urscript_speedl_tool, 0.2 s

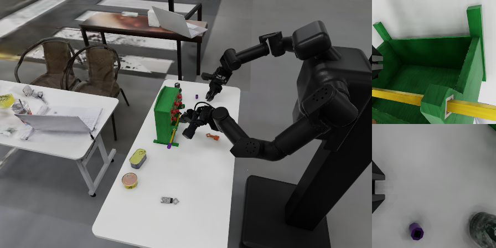R 155 1003 1306, -41 91 -10, -25 0 97, 19. L -19 930 1020, -56 63 55, -70 -71 9, 4. Camera 1042, 0 69 73, 100 0 0

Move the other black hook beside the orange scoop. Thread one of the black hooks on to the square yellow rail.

speedl(in_tool([0.000, 0.000, 0.000, 0.00, 0.00, 0.00]), a=5) # right
rq_move(255) # right
speedl(in_tool([0.025, 0.003, -0.014, 0.00, 0.00, 0.00]), a=5) # left
rq_move(255) # left
